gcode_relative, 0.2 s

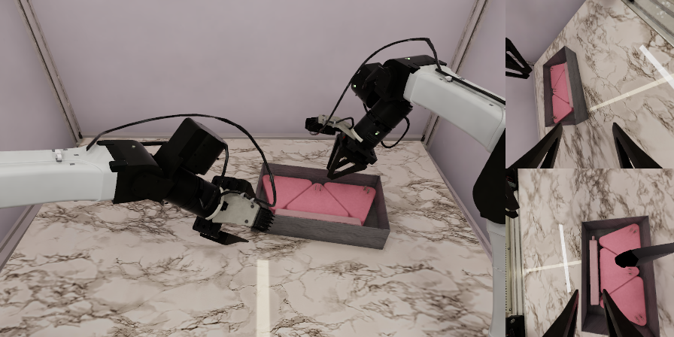R 374 -178 182, -6 53 -85, 97 -16 -17, 33. L 240 -2 169, 20 -68 -71, -77 34 -54, 66. Camera -168 -8 632, 77 0 -64, 1 -100 1

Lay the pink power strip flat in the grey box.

M2
